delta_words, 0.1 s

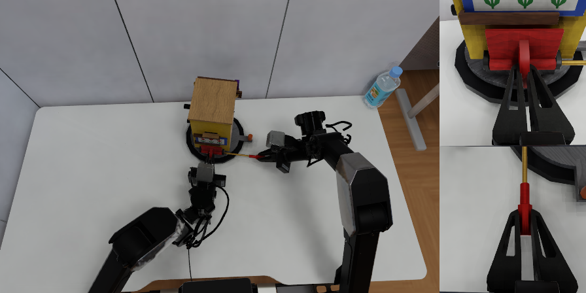R 122 827 352, -78 62 11, 14 0 99, 13. L -33 829 349, 13 11 99, 99 0 -13, 8. Camera 879, -1 91 42, 100 1 0

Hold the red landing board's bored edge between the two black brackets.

R left 5 away 1 tipaway 0 close 13 L right 0 close 8
